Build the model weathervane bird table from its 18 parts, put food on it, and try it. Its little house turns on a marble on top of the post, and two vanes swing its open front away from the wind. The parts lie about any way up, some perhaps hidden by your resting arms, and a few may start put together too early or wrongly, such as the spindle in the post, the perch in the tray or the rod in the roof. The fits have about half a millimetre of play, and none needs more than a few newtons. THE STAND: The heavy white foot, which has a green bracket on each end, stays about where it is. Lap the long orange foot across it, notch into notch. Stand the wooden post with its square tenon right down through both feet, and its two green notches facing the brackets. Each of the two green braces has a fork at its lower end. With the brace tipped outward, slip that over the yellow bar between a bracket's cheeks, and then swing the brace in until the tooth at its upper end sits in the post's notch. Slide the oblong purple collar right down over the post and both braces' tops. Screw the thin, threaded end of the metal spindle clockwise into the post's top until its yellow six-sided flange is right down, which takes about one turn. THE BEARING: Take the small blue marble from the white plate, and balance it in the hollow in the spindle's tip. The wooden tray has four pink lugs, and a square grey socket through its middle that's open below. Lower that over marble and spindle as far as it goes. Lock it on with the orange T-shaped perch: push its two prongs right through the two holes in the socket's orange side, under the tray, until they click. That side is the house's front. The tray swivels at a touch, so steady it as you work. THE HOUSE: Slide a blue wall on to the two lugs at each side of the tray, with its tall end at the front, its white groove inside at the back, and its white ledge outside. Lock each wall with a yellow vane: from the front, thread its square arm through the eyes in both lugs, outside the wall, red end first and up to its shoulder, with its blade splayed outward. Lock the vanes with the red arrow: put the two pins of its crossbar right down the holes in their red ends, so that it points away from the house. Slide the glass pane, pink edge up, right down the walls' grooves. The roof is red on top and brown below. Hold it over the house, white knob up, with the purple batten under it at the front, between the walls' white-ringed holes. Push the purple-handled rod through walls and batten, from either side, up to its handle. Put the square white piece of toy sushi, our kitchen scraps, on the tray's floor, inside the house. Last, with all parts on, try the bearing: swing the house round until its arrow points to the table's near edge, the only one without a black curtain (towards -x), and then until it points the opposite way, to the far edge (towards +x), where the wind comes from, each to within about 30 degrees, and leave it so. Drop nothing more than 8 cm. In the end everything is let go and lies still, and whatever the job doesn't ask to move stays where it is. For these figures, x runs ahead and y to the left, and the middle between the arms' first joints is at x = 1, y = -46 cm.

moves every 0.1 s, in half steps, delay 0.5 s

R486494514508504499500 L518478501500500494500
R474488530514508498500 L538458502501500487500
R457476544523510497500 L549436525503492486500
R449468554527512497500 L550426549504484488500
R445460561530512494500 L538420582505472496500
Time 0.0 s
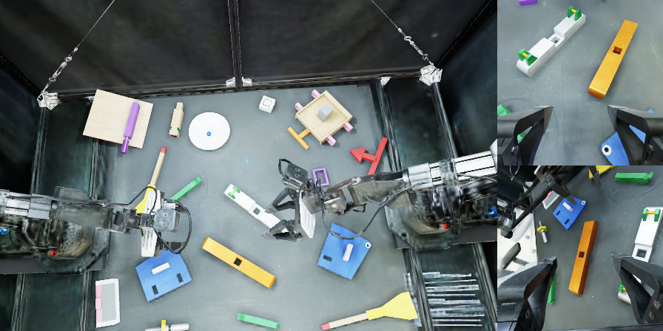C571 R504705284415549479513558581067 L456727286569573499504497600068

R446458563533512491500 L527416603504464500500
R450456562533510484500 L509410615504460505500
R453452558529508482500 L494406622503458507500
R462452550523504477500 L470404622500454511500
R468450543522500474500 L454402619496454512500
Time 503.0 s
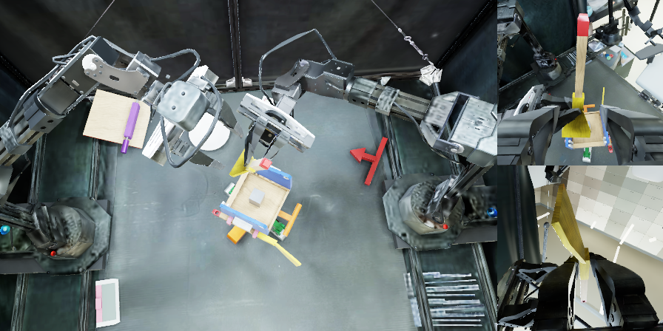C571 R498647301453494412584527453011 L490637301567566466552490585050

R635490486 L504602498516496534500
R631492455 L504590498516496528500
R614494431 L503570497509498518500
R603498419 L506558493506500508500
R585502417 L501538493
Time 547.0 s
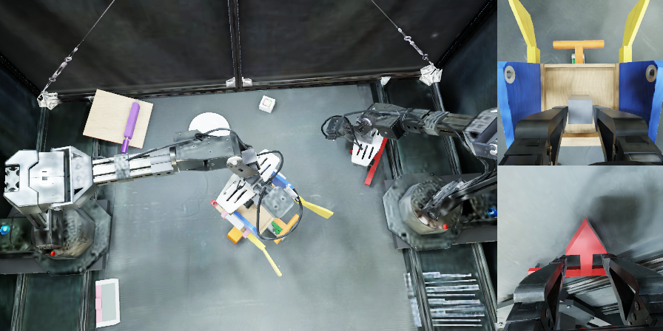C571 R580742336519597488543502590042 L500701298521596481568500573028

R506502498
R506502500
R506502500
R506502498
R506502498
R506502498
R506502498
R506502498
R504502500
R504502498
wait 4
R501500502500500500460
R501500502500500500460
R500500500500500500472
R500500500500500500487
R500500500500500500487
R501500502500500500487
hold
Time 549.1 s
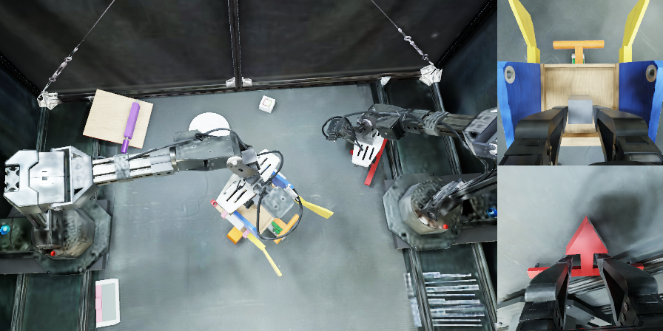C571 R580742335520597488543502590013 L500701298521596481568500573028

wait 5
R500492500 L502500499500488500490
R500486500 L502500499498476501490
R499478503 L502500499500464500490
R497472503 L500498500502460499490
R494466507 L501500497502454499490
R490464508 L501498497502450499490
R492460508 L500500500502446499490
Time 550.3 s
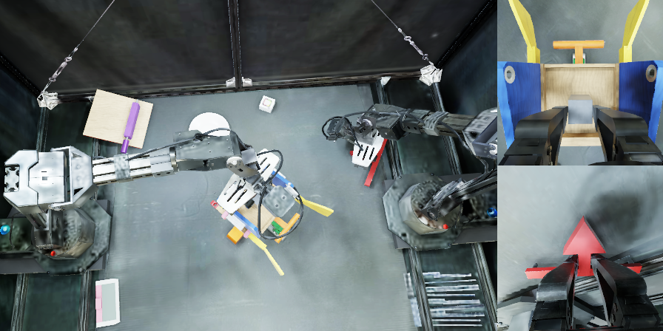C571 R581742335521597487543503590013 L500701299522596482562500578028

R490458508 L502498499502444499490
R492456508 L502498499502440499490
R492454508 L499498498502438499490
R492454508 L500498500504436498490
R490452508 L501498497504434500490
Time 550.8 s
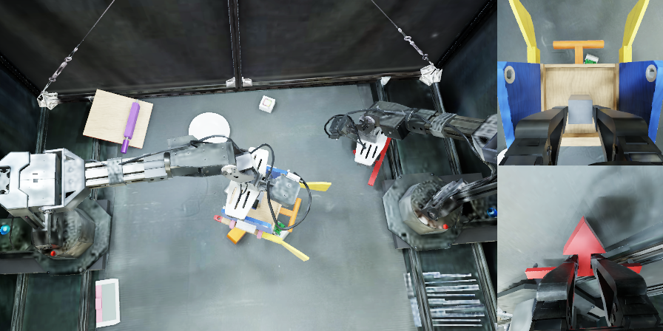C571 R582736335522597487544502590013 L500701299528596491526501596028

R491452510 L501498497504436500490
R492452508 L501498497504436500490
R492454508 L504496498504438500490
R492454508 L506502498503440501490
R492456508 L508502499503446501490
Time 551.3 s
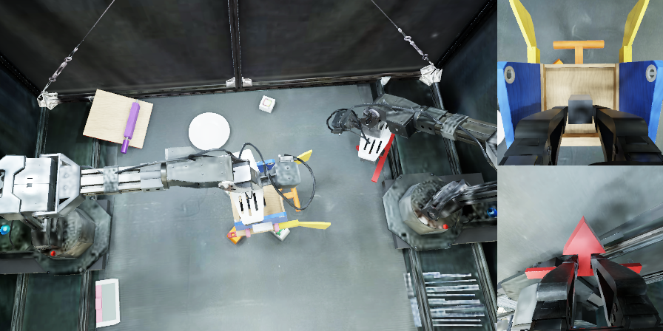C571 R582728335522597487544502590013 L500701299529596506472502596028

R492458508 L506502500505448502490
R492460506 L506502500505452502490
R492464508 L506502500505456502490
R492468508 L507502501505462502490
R492470508 L506502500503468503490
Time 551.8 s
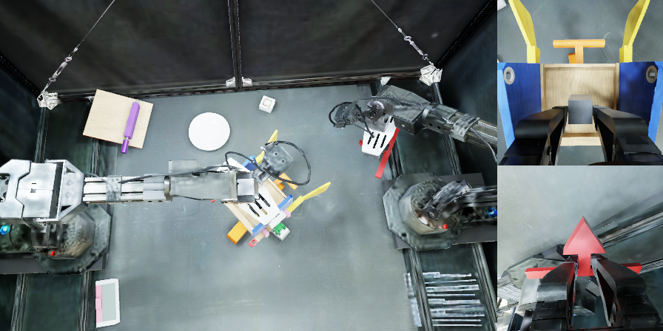C571 R582720335522597487544502590013 L499700299522596519428503569028

R492478506 L506504500505482502490
R492484508 L506502500504494500490
R492488508 L506504500
R493490505 L506504500
R492490508 L506502500
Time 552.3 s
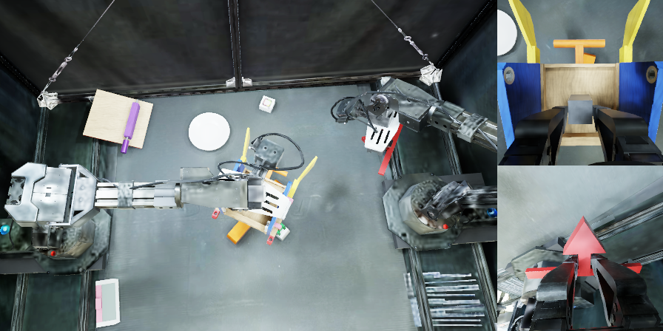C571 R581714335522597487544502590013 L499700299513596525408502540028

R492490508 L507504501
R493490505 L506502500
R492490506 L505500502
R492490508 L505500502
R492490506 L505500502
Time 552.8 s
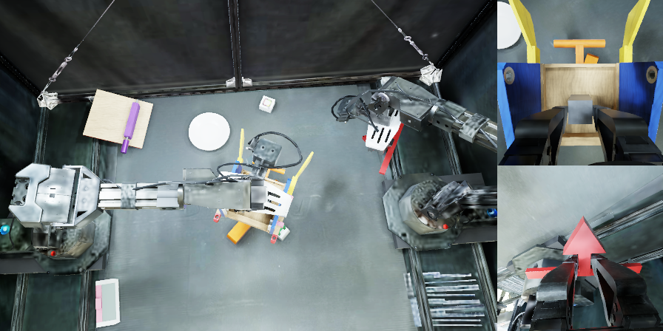C571 R581714335522597487544502590013 L499700299512596526407502537028

R492490506 L505500502
R492490506 L505500502
R492490506 L504500500
R492490508 L504498500
R492490506
R493490505
R492490506
R493490505
R493492505
R492490508
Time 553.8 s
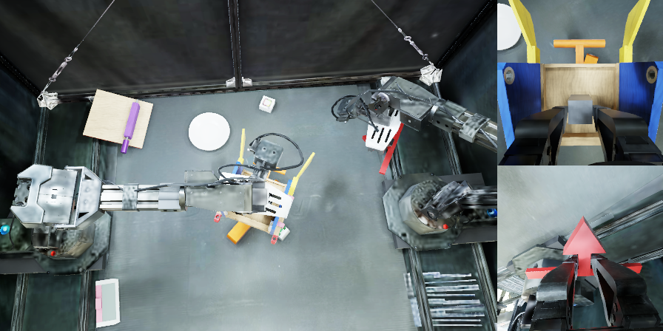C571 R581713335522597487544502590013 L500700299512595527407501537028

R492490508
R492490506
R492492506
R492490508
R493490505
R492490506 L501498502
R493490505 L500494500
R492490508 L500494500
R493492505
R493494505 L500498500502500499514
R493494505 L501500502502500499514
R495494504 L500500500500500500512
R495494504
R495494504 L496504500
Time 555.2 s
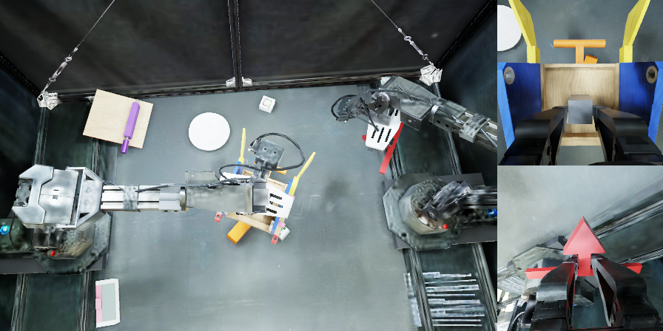C571 R581713335521597487544502590013 L500700299512595528407501537028

R495494504 L495504498
R495494504 L495504498
R495494504 L495506498
R495494504 L496504500
R495494504 L495504498
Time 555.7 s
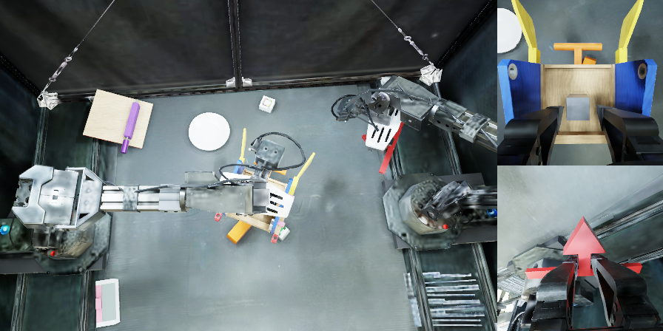C571 R581713335521597487544502590013 L501699299513595529407502537040

R497496503 L496504500
R499496503 L496506500
L496504500
R499498503 L496506500
L495504498
L496504500
L496504500
R498496501 L496506500
L497504499
L496506500
L495506498
L496506500
L496506500
L495508498
L495506498
L495506498
L495506498
L494506500
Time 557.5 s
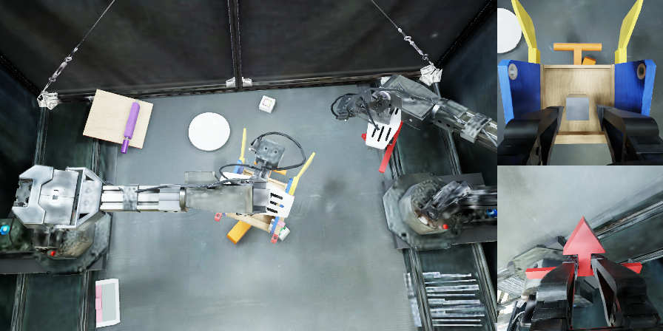C571 R581712336520597488544502590013 L501699299513595529407502537040

L496506500
L495506498
L495506498
L496506500
R499490487500498500490 L491492495
R499480477500496500490 L492476490
R496464454501490502490 L489452483
R493452436501486502490 L486434476
R489440416499482503490 L479412481
R486430402499480503490 L473396487498504501500
R479426396499474503490 L455394523497508503500
R474426394499470503490 L440400555495510504500
R464432398499466503490 L424412579493510505500
R456438399499464503490 L415420593493508505500
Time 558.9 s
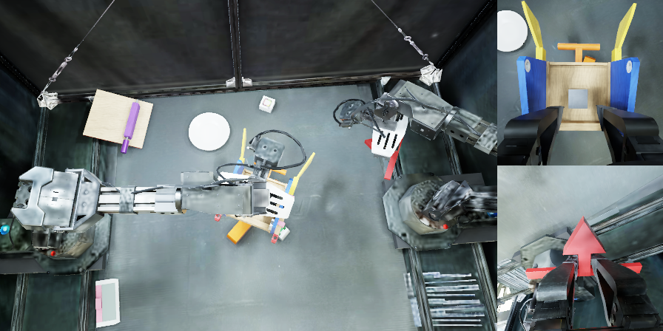C571 R580703326519598490537502593013 L499688296512595529407501536040

R437444399498458505490 L407432590495510504500
R423450398498452505490 L402440582495512504500
R407458400500446504490 L390456574493512505500
R398464404500444504490 L384472570492512508500
R388468408498442505490 L376486562492512508500
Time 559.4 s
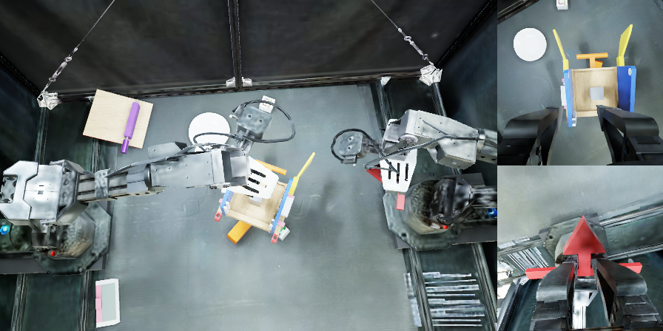C571 R573687304518598495516502599013 L488667307512596526410499544040

R385472411499442507490 L372500553493514505500
R384474412499442507490 L372520540493516505500
R385474411499440507490 L371534534494514502500
R384478418499440507490 L378554520494514502500
R383482425499442507490 L383568511494512502500
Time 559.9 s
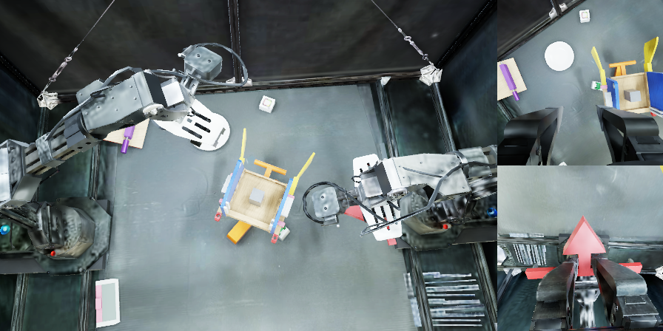C571 R552677283514599500475504597013 L464655324513597523415499552040

R376500445499444507490 L403576501494512502500
R371514460497444508490 L416580496494510502500
R374536489497450508490 L432580491494510502500
R379550515497458508490 L443578489494508502500
R395556539499470507490 L457570490493506503500
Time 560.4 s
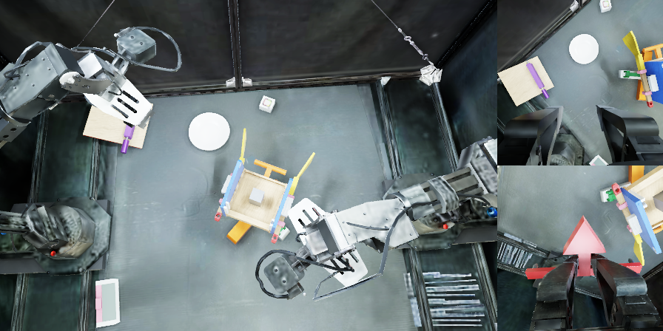C571 R526672266508600503434503575014 L436659331516596521421499562040

R411556545498478505490 L468562491493504503500
R436550539498484505490 L480552493493504503500
R452546535500488504490 L486544493493502503500
R476536525499494503490 L493534494493502503500
R495534515 L497528497493502503500
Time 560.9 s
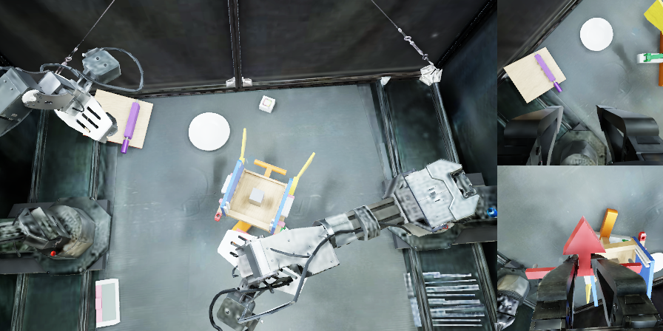C571 R499682264504600503410502544014 L420670330518596522426499567040

R504524509 L499526498493500503500
R507512506 L501526497491500504500
R507496501 L502524499491500504500
R505486502 L502524499493500503500
R505476502498500505490 L502524499493500505500
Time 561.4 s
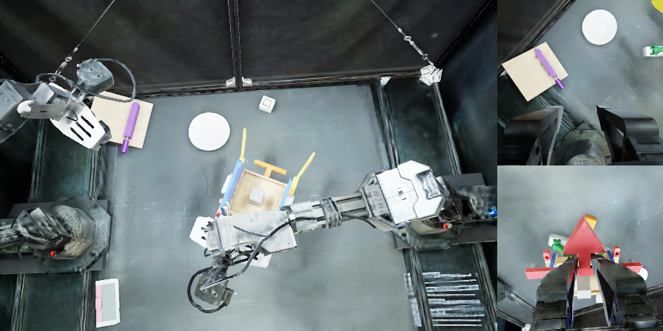C571 R489693272503600503407502537014 L417674330519596522427499568040

R506476500498500505490 L502526499492500506500
R506476500 L503524497491502504500
R506476500 L503524497491502504500
R506476500 L501526497491500504500
R506476500 L501524497492500506500
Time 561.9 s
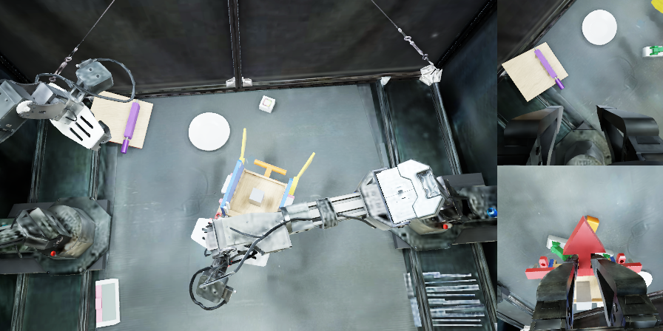C571 R489698272504600503407503537014 L417674330519596522427499568040

R506476500 L501526497492500506500
R506476500 L501524497491500504500
R506476500 L501524497491500504500
R506476500 L503526497491500504500
R504482500 L503524497493500503500
R504486498 L503526497492500506500
R503486501 L501526497492502506500
R503488501 L501524497491500504500
R502488499 L501524497491500504500
R503490501 L501524497491500504500
R503490501 L501524497491500504500
R502492499 L501524497491500504500
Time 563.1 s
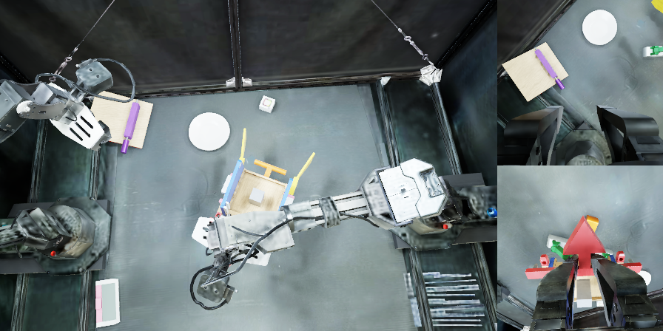C571 R490696272503600503407502537014 L417674330519596522427499568040

R502490499 L502524499492500506500
R503490501 L501524497492502506500
R502490499 L503526497492502506500
R502490499 L504526498491500504500
R502490499 L502524499493500503500
R503496507 L503524497493500503500
R505500511 L501524497492502506500
R506502515497500503490 L501524497492502506500
R508504518 L503526497492500506500
R508506518 L504526498491500504500
R508504514 L504524498491502504500
R507502512497500503490 L504526498491500504500
R506498510 L503524497493500505500
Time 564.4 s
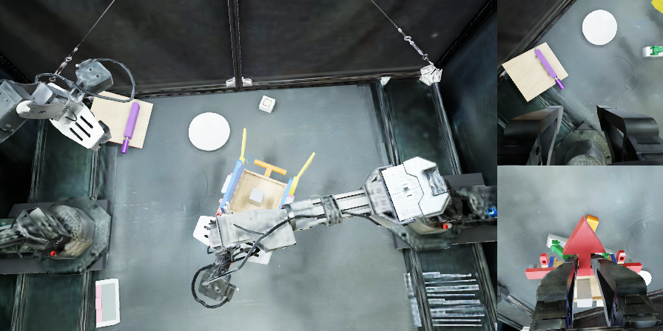C571 R490697273503600502407502536014 L417674330519596522427499568040

R504498509 L504526498492502506500
R502498506 L504524498491502504500
R501496502 L504526498491500504500
R503494501 L504524498493500503500
R503494501 L502524499493500503500
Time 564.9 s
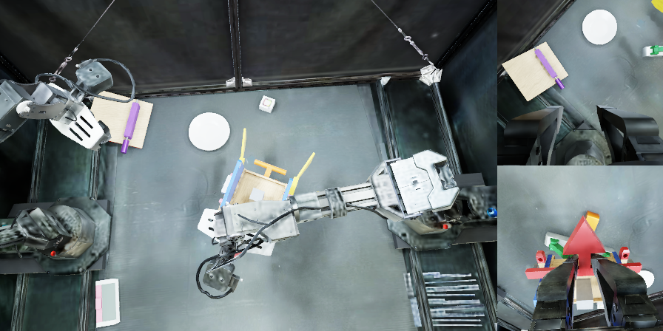C571 R492699277502600501407502536014 L416674330519596522427499568040

R503492501 L501526497492500506500
R502494499 L501524497492500506500
R502494499 L501524497491500504500
R502494499 L504524498491500504500
R502492499 L503524497491500504500
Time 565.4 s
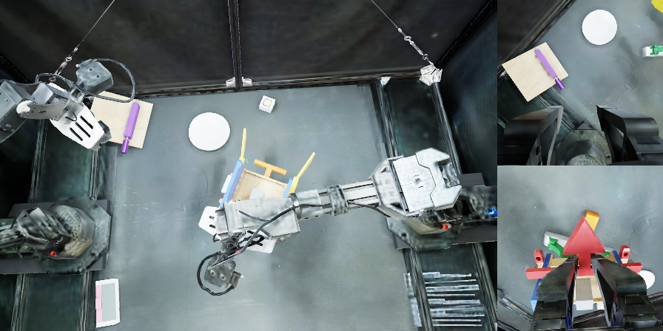C571 R492700277502600500407502536014 L417674330519596522427499568040

R502492499 L504524498491500504500
R502492499 L501524497492500506500
R502492499 L504524498491500504500
R502492499 L503524497491502504500
R502494499 L503524497493500503500
L502524499493500505500
L502524499492500506500
L501524497491500504500
L503524497491500504500
L503524497491500504500
L503524497493500503500
L503524497493502503500
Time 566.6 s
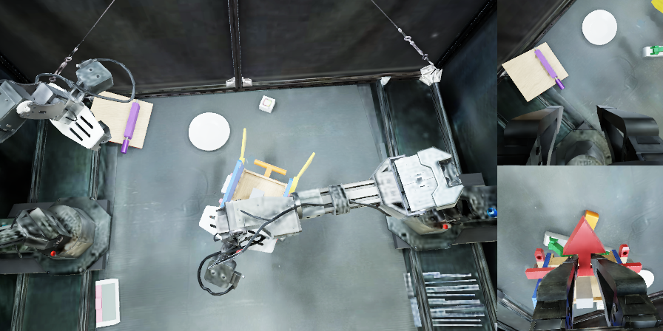C571 R492699277501600500407501536014 L417674330519596522427499568040

L501524497492502506500
L501524497491500504500
L503524497491500504500
L503524497491500504500
L502524499492500506500
R500506500 L502524499492500506500
R501510502 L501524497492500506500
R499510503 L504524498491500504500
R498508501502502499490 L504524498493500503500
R498506501 L503522497493502503500
R498504501 L504524498492502506500
R496504502 L503524497491500504500
R497506499 L501524497491500504500
R498506501 L504522498493500503500
R496506502 L504524498492500506500
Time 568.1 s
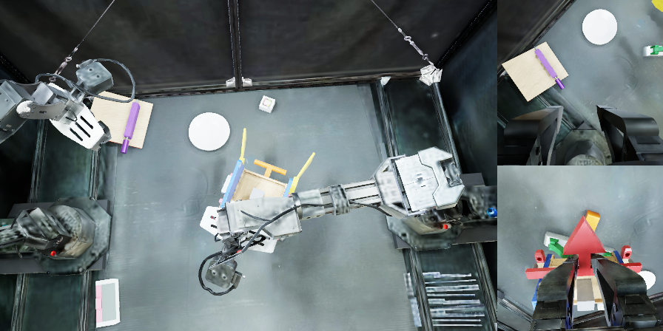C571 R492700278501600501407501536014 L416674330519596522427499568040

R498506501 L504522498493500503500
R498506501 L501524497491500504500
R497504499 L504522498493500503500
R498506501 L504522498493500503500
R498506501 L501524497492502506500
R499504503 L501524497492500506500
R498504501 L503522497493500503500
R498506501 L503522497493500503500
R498506501 L504524498491500504500
R498506501 L504524498491500504500
R498504501 L501524497493500503500
R498506501 L504524498493500503500
R497504499 L503524497491500504500
R497504499 L503524497492502506500
R498504501 L501524497492500506500
R498506501 L503524497491500504500
R497504499 L503524497491500504500
R498504501 L504524498491500504500
R499504498 L503524497492502506500
R498504501 L502524499492502506500
R497506499 L503524497491500504500
R497508499 L504524498491500504500
R497514499 L504524498493500503500
R497514499 L503524497491500504500
R497516499 L503524497491500504500
R499514498 L503524497491500504500
R502512499 L502524499492500506500
R500514500 L502524499492502506500
R499512498 L503524497492502506500
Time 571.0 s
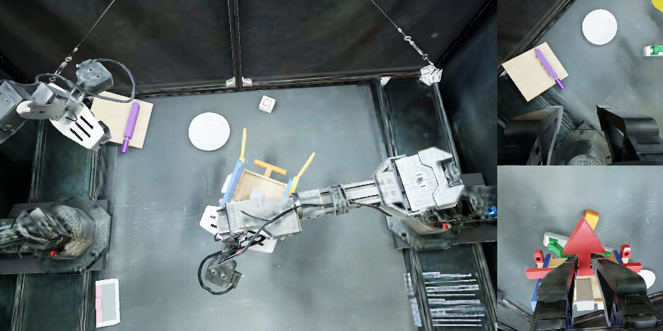C571 R492700278501600501407501537014 L417674330519596522427499568041

R502512499 L504522498493500503500
R502510499 L504522498493500503500
R500510500 L502524499493500503500
R499508498 L501522497491500504500
R499508498 L503524497491500504500
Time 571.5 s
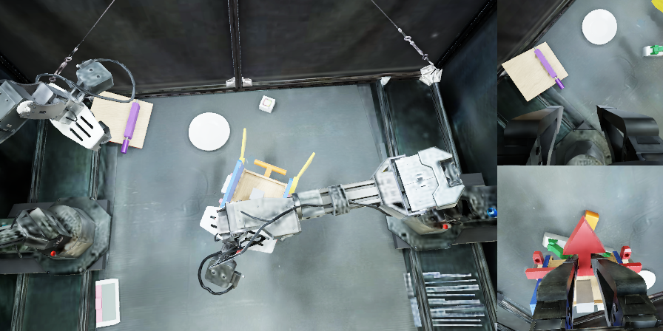C571 R492701278501600501407501537014 L417674330519596522427499568041

R500508500 L503524497491500504500
R500508500 L502524499492500506500
R500508500 L502522499493500503500
R500508500 L503524497493500503500
R499510498 L504524498491500504500
R499508498 L501524497492502506500
R500508500 L501524497492500506500
R499508498 L504524498491500504500
R499508498 L504524498491500504500
R499508498 L503524497493500503500
R500508500 L502522499493500503500
R500508500 L502524499492502506500
R499506498 L502524499492500506500
R499504498 L501522497491500504500
R500504500 L503522497493500503500
L504522498493500503500
R499504498 L504524498493500503500
R499504498 L504522498493502503500
R500506500 L503524497492502506500
R500508500 L501522497491500504500
R500512500 L501524497491500504500
R499512498 L504524498491500504500
R499512498 L504524498493500505500
R500512500 L504522498493500503500
R502516499 L503524497491500504500
R502520499 L503524497491500504500
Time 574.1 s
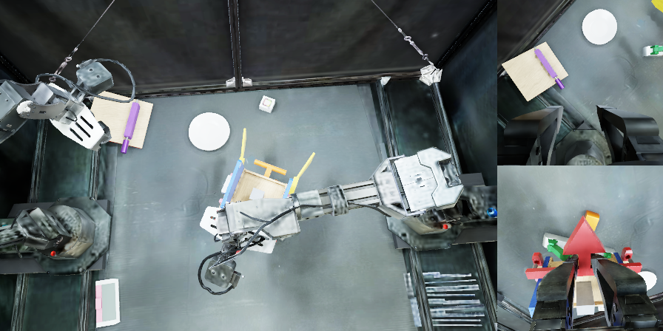C571 R492702278501600501407501537014 L417674330519596522427499568041

R500518500 L503522497493502503500
R499520498 L503524497491500504500
R500522500 L503524497491500504500
R499522498 L502524499493500505500
R499520498 L502524499493500505500
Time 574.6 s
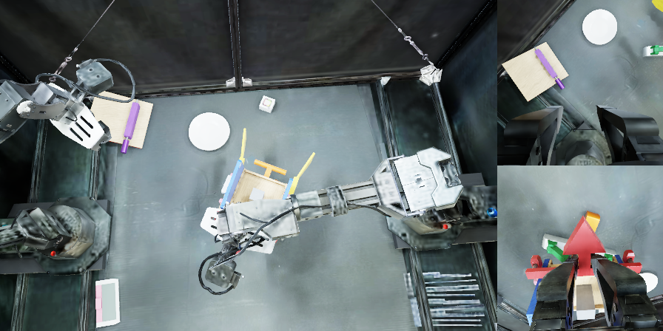C571 R492704278501600501407501537014 L417674330519596522427499568041

R500522500 L503524497491502504500
R502518499 L503522497491500504500
R500500500500500500490 L503522497491500504500
R500500500 L503524497493500503500
L504524498493502503500
